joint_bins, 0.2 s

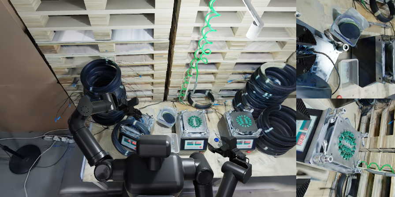R joints 37 -9 -59 -139 -8 42 70, 264 -439 331, 75 31 -58, 37 -93 -2, 105. L joints 64 143 37 -94 73 2 -34, 478 83 305, 1 -61 -79, -100 -1 0, 18. Camera -197 29 1518, 57 -1 -82, -1 -100 0

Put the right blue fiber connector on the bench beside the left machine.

128 128 128 128 128 128 128 255 130 129 128 129 128 128 130 41
